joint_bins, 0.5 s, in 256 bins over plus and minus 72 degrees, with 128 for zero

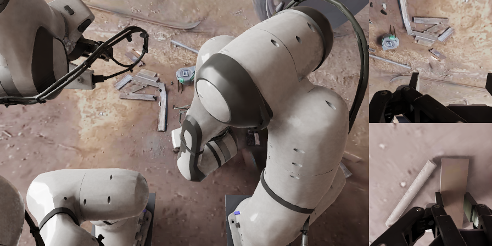R joints 39 19 2 -168 3 187 -108, 237 -23 9, 0 0 -100, -58 -82 0, 33. L joints 2 -64 8 -161 3 125 7, 343 269 443, 47 -1 -88, 3 100 0, 89. Camera -114 -2 969, 45 3 -89, 3 -100 -2

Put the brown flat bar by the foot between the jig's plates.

128 117 128 125 128 120 128 0 128 128 128 128 128 128 128 255
